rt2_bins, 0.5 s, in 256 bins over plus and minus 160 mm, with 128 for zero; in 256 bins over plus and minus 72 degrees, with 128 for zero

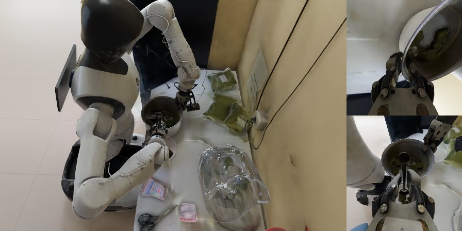R 224 -80 184, -4 92 -40, 100 4 0, 14. L 328 88 109, -18 -19 -97, -87 -43 24, 7. Camera 311 -726 1147, -1 59 -81, 100 3 1

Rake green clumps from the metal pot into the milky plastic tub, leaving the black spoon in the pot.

0 132 168 172 100 126 127 255 128 128 128 128 128 128 255
